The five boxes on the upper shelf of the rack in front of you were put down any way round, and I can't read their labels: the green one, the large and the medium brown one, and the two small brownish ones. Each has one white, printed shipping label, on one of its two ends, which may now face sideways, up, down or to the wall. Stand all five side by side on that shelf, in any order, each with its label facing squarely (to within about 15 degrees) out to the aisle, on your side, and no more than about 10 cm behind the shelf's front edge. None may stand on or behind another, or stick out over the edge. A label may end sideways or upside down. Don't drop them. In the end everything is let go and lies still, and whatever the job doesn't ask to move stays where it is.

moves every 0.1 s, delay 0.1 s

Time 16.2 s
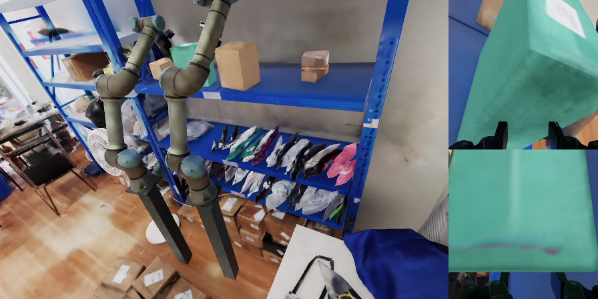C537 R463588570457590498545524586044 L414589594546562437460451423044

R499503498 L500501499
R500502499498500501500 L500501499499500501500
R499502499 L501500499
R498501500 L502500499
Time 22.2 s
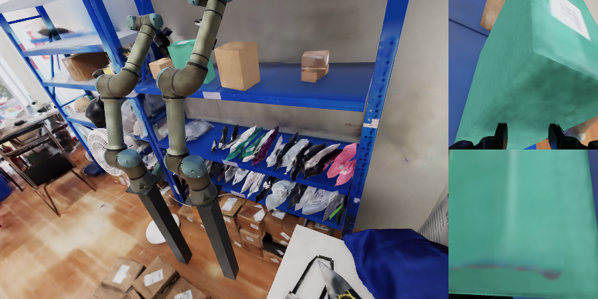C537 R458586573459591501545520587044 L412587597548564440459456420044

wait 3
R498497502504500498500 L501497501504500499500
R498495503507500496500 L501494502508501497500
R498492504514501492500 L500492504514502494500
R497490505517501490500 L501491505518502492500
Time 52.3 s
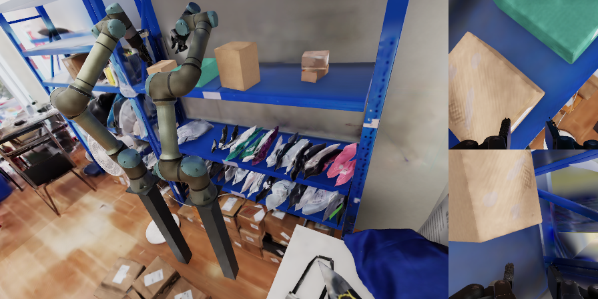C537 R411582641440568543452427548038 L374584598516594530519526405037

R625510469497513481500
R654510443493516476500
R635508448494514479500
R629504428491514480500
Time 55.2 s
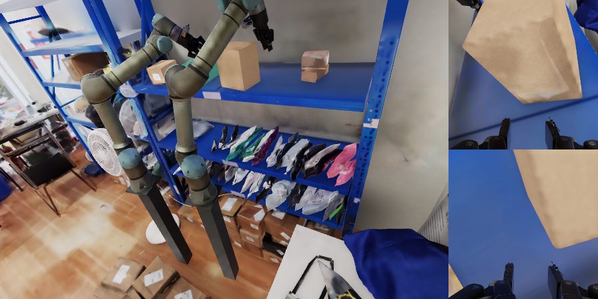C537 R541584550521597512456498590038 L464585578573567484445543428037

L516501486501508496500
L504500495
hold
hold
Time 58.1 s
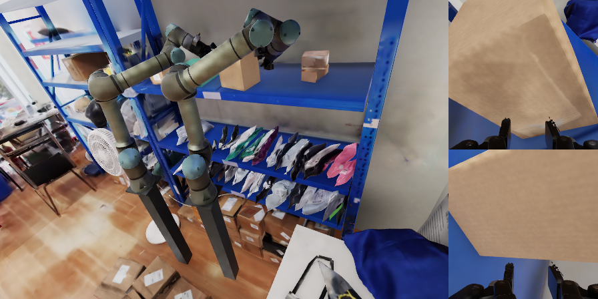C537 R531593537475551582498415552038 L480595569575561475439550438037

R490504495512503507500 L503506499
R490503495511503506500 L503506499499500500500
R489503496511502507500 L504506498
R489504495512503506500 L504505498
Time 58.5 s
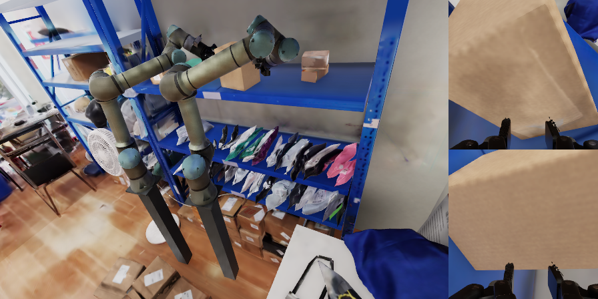C537 R527595535474535590508408538038 L481597569575561475439549438037

R490503497510502505500 L504505498
R491503497509502504500 L504505498
R490503498508502504500 L504505498
R491503499507502504500 L503505498
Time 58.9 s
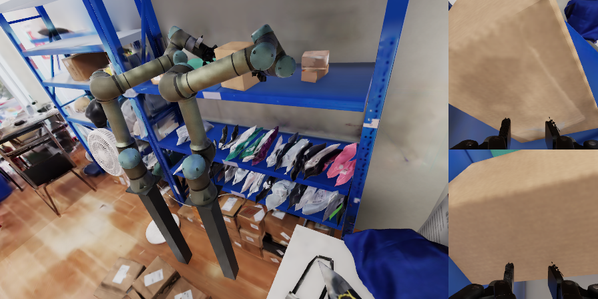C537 R523596533475521594515404525038 L483598568576560474439549438037

R493501502504501503500 L504504497
R495500504 L505502496
R495500505 L505501495
R495500505 L504500496
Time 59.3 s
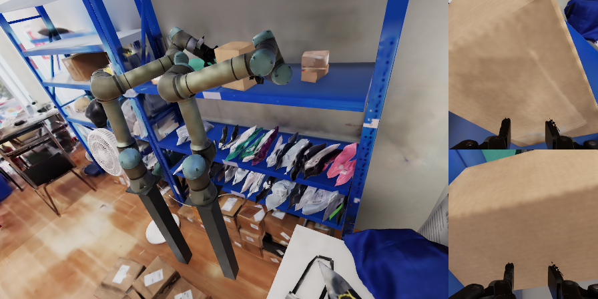C537 R521597534476516596518404520038 L484599567575560474439549438037

R496500504 L504500496
R496500504 L504500497
R497500503 L503500497
R497500503 L502499498
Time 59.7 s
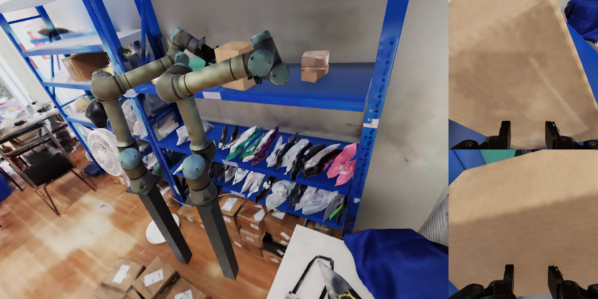C537 R519597535476516596518404520038 L485599566575560474439549437037

R497500503 L502499497
R497499503 L502498497
R497498502 L502497497
R497492502 L501492496499501500500
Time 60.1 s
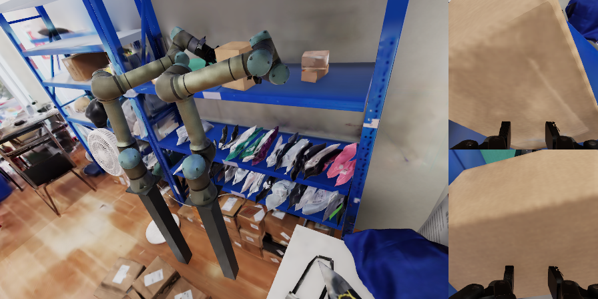C537 R519597535476516596518404520038 L486599566575561475440549437037

R497488501498499502500 L501488496498500501500
R497490501 L501490496
R497496501 L501496497
R497500502 L501500497
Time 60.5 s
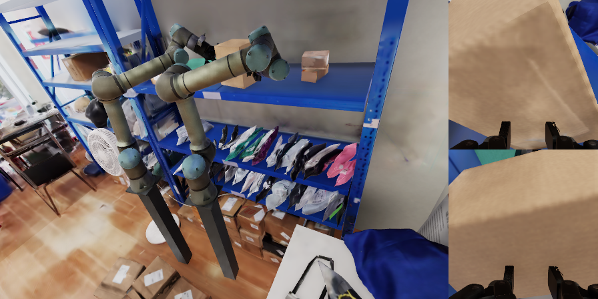C537 R519594535476517596519404522038 L486596566575561474439547436037

R498499502 L501499497
R498499501 L501499497
R498499501 L501499497
R497500501 L501499497
R497500501 L501499497
R497500501 L501499497
R497499501 L501499497
R497499501 L501499497
R497499501 L501499497
R497499501 L501499497
R498496501499499502500 L501496496498501501500
R498492500497498503500 L500492495496500502500
R498487500493497506500 L499488493492499505500
R498485500490497509500 L498486493489498508500
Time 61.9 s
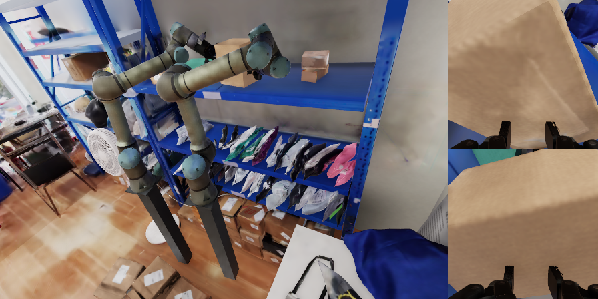C537 R519592535475519595521405524038 L486595565574562473439544435037

R498487500490497509500 L499487494490498508500
R499489500488497510500 L498489492488498509500
R499490499486496512500 L497490491486497511500
R500492499483495514500 L497490489483497513500
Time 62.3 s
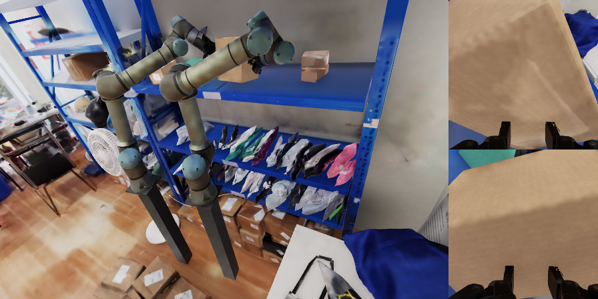C537 R519587535469529591530413538038 L485590563567566466437527427037

R499494499483495515500 L497492489483496514500
R499498499483495515500 L497496490482496513500
R499499499483496515500 L497497490482496513500
R499503499484496515500 L498500490483496513500
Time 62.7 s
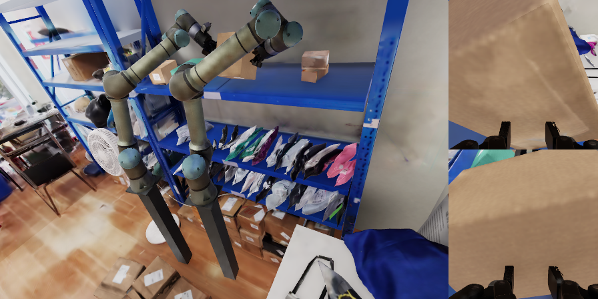C537 R520586534459540582540427556038 L484588560559568456438503422037

R499504499484496515500 L498500490483496514500
R498508499484495515500 L498504490483496514500
R498509499483495515500 L498505490482496514500
R498513499484496513500 L498509491484496512500
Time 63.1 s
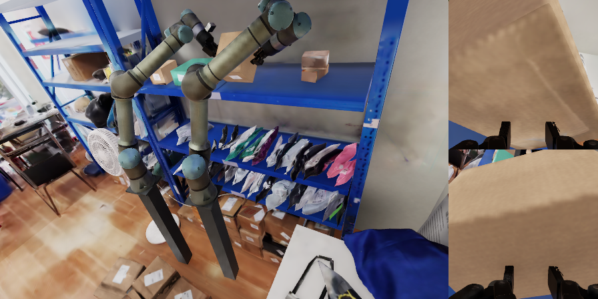C537 R520588533446549568549452573038 L482589556548566443445472421037

R498514499486497512500 L498510492486497511500
R498511499490497509500 L499509494490498507500
R500511502494498506500 L502509498493499505500
R500511505497499504500 L503510502496499502500
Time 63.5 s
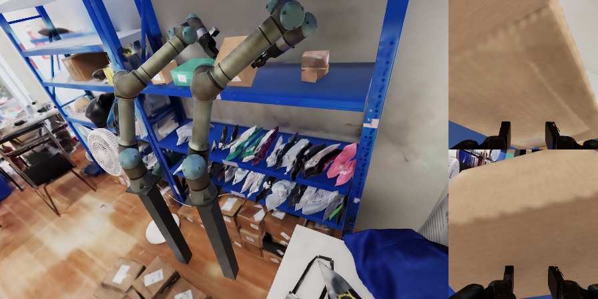C537 R521593532437551558551471581038 L482593554542562434453453425037

R500510505498500503500 L503509503498499502500
R501507507 L504507505
R503506509 L506506507
R504507512 L507507509
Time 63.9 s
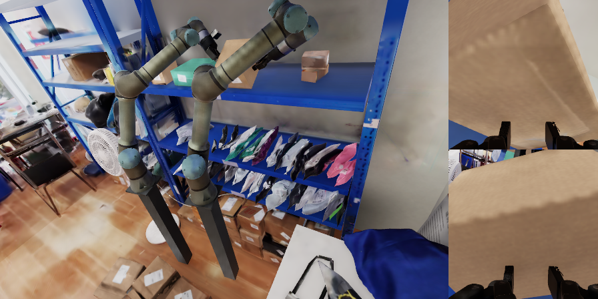C537 R521596533435551557551474582038 L482595555541562433455450426037

R502504508 L505505505
R501504507 L504506504
R501505507 L504506504
R502506509 L505507505
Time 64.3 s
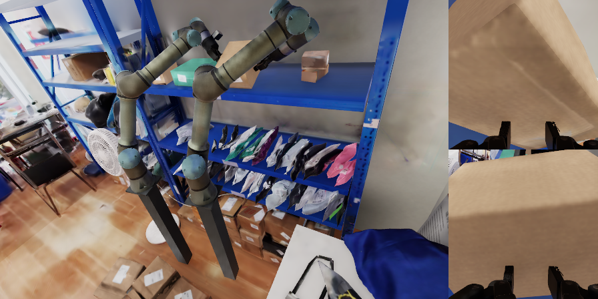C537 R523598536435551557551474582038 L484597558542562433455450426037

R502506508 L505506505
R501505506 L505505503
R500505505 L504505503
R500504505 L504504502
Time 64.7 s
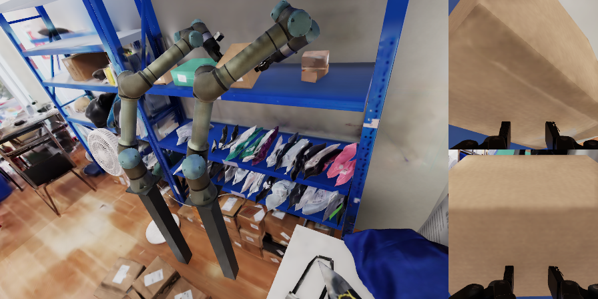C537 R524600538436551557551474582038 L485600560542562433455450426037

R500504505 L503504503
R500503505 L503504502
R500503505 L503504502
R500503505 L503503502
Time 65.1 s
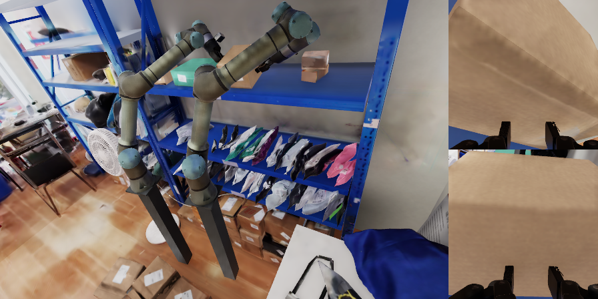C537 R525602539435551557551474582038 L486601561541562433455450426037

R500503504 L503503502
R499503504 L503503501
R499503504 L502502501
R499502503 L502501501
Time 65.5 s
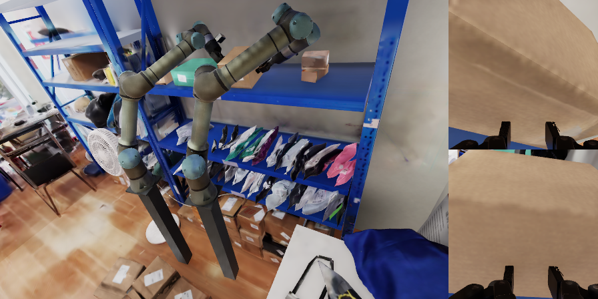C537 R526603540435551557551474582038 L486603562541562433455450426037

R499501503 L502501500
R499502503 L502501500
R499502503 L502502500
R499502503 L502502501
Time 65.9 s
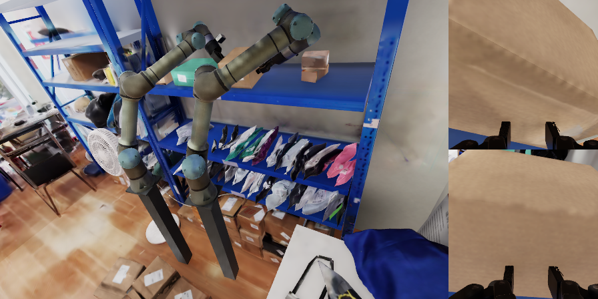C537 R526603541435551557551474582038 L487603562541562433455450426037

R499502503 L502502501
R499502503 L502502501
R499502503 L502502500
R499502503 L502502500
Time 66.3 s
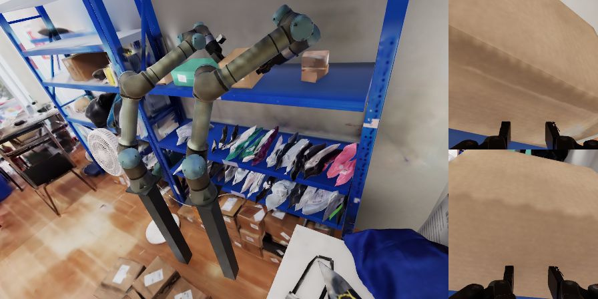C537 R526604541435551557551474582038 L487604563541562433455450426037

R499503504 L502503501
R499502503 L502502501
R498501503
R498500502
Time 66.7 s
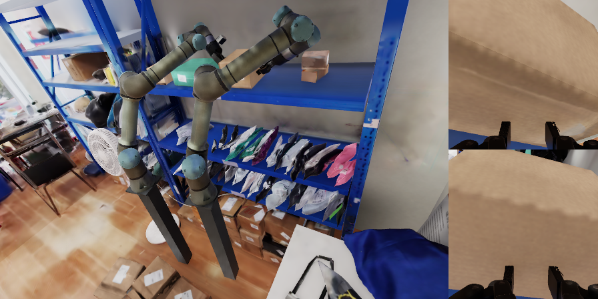C537 R526605542435551557551474582038 L487605563541562433455450426037

R498500502
R498499502
R498500502
R498500502
R498500502
R498499501
R498499501
R498499501
R498499502
R498499502
R498499502
R499501502 L502501500
R499503503 L502503500
R502502501 L499502502
R505500499 L495500504
R507498496 L491498505
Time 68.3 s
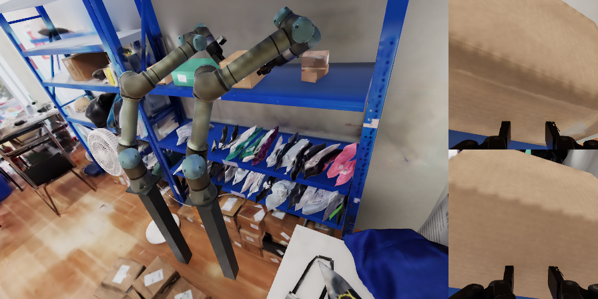C537 R527606542435551557551474582038 L487606564541562433455450426037

R509499494 L489497507
R510496495496500495500 L489493504
R512493496492501490500 L489489501
R510494498492502490500 L492488499
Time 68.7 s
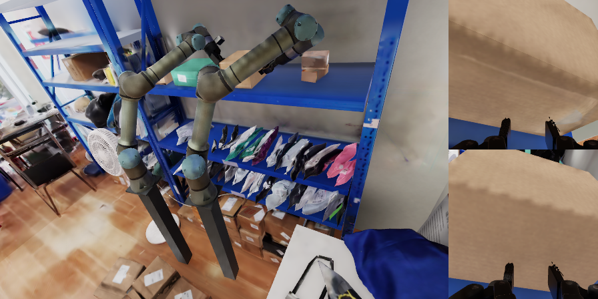C537 R530605540437555555550474583038 L484605565541562433455450426037

R508492499492502489508 L492488499
R508491499491501487508 L491487499
R506493499493500489507 L492489499
R506493499492500490512 L493488499
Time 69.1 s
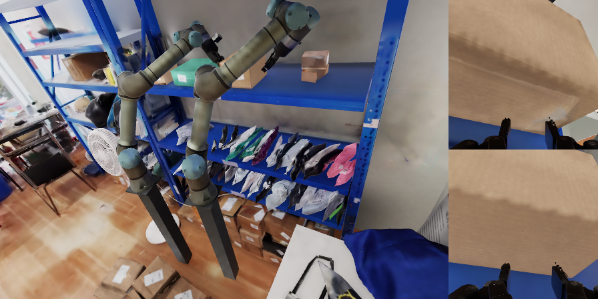C537 R534602539448569550548476584046 L481601565541562433455450426037

R508492499491501488511 L493488498
R507492499492501490512 L493489499
R506493499493501490514 L493489498
R508492499491501488512 L492487498
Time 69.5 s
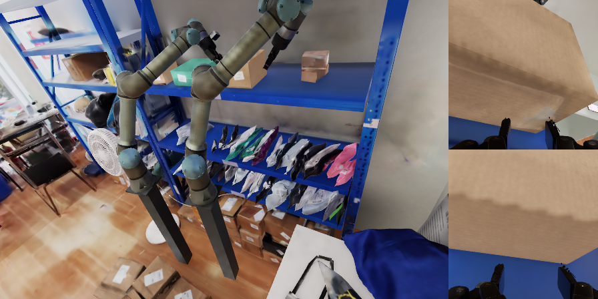C537 R536600539457580543546478586057 L480598564541562433455450426037

R511489499488501484524 L490484497
R510488498488501484513 L490484498
R510488498488501484519 L491485498
R511488498488502484508 L491484497
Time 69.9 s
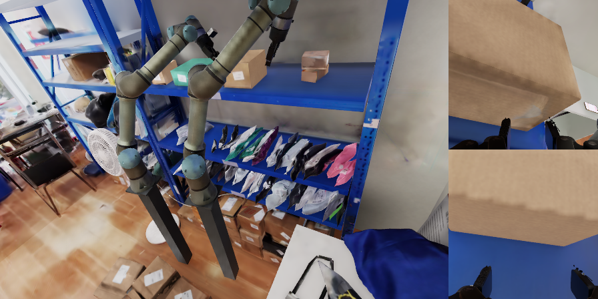C537 R540596538475592531543482588081 L477593563541562433455450426037

R511488498488502484507 L490484497
R511488498488502484500 L490484497
R506492499492501490500 L493490499
R506492500492502491500 L493490498
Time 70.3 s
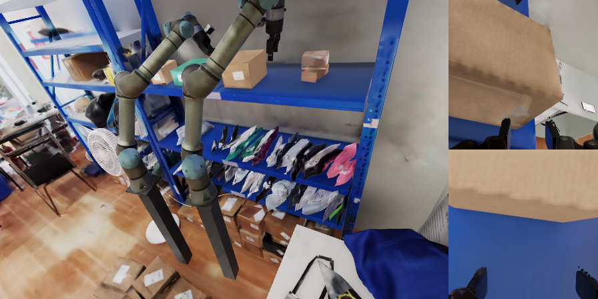C537 R544592537495598517542486590088 L474588562541562433455450426037

R508491499491502489500 L492488498
R508493500492502490500 L493489498
R503497500497501496500 L497494500
L499498500
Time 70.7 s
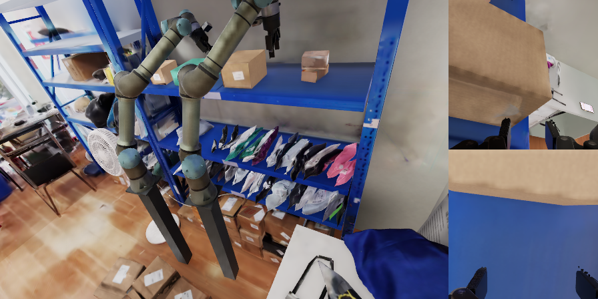C537 R547589537507599508542490590088 L472585561541562433455450426037

L499498500
hold
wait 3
R509501498498500498500
R532502494493501493500
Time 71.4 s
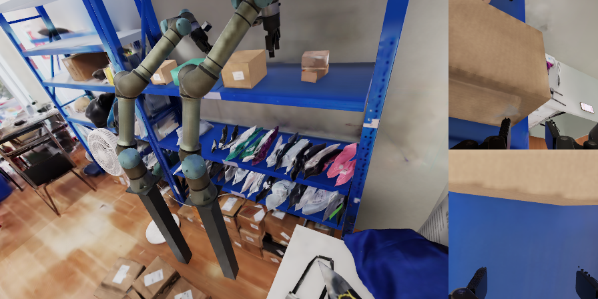C537 R547589537506599508543490590088 L472585561542562433455450426037

R560502489487502486500
R576500488484504483500
R572499489485504483500
R551499493490503488500
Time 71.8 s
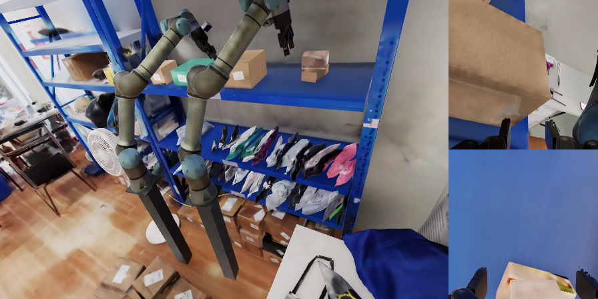C537 R565590534520598494544496590088 L471585561542561433455450426037

R523499497495501494500
R506499500
hold
hold
